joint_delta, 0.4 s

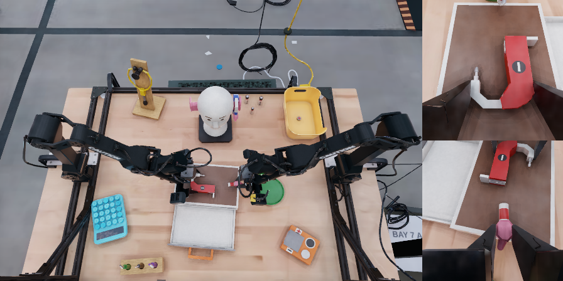R joints 7 86 40 -4 0 1, -43 -97 78, -7 62 -78, 99 11 0, 17. L joints -4 99 46 3 0 -1, -35 51 59, -5 -64 -77, -100 7 1, 64. Camera -308 -17 1031, 40 2 -91, 1 -100 -1

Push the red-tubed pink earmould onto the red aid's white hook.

R477586574513534545483 L500500500500500500459
